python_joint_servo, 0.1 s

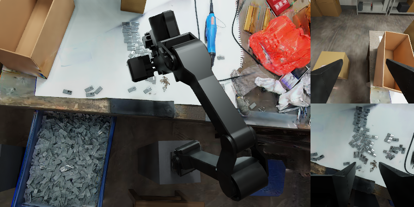R joints 21 79 65 -57 5 3, 285 -214 148, 33 4 -94, 29 -95 6, 45. L joints 0 69 74 -44 0 1, 350 307 291, 77 0 -64, -1 -100 -1, 85. Camera 16 -80 803, 22 -18 -96, -3 -98 18
right.servo_j([0.373, 1.384, 1.134, -0.992, 0.085, 0.051])
right.gripper.move(0.045)
left.servo_j([-0.004, 1.205, 1.286, -0.768, -0.001, 0.014])
left.gripper.move(0.085)

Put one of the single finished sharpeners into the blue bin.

right.servo_j([0.490, 1.539, 1.106, -0.994, 0.056, 0.093])
